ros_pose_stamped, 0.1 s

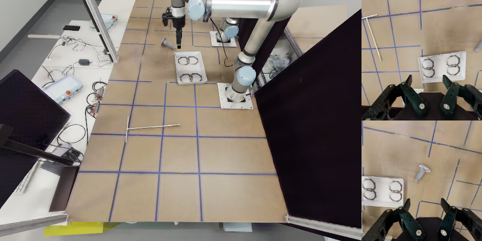R 495 -238 285, -4 -3 -100, 20 -98 2, 88. L 450 205 319, -6 6 -100, -4 -100 -6, 88. Camera 454 1085 914, -2 -47 -88, -100 -1 3
right_pose: {position: {x: 0.4950, y: -0.2382, z: 0.2852}, orientation: {x: 0.995, y: 0.099, z: -0.021, w: 0.011}}
right_gripper: {position: 0.0876}
left_pose: {position: {x: 0.4496, y: 0.2055, z: 0.3195}, orientation: {x: -0.999, y: 0.019, z: 0.029, w: 0.029}}
left_gripper: {position: 0.0876}

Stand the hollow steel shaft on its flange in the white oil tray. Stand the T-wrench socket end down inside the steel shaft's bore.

right_pose: {position: {x: 0.5149, y: -0.2340, z: 0.2481}, orientation: {x: 0.962, y: 0.268, z: 0.013, w: 0.043}}
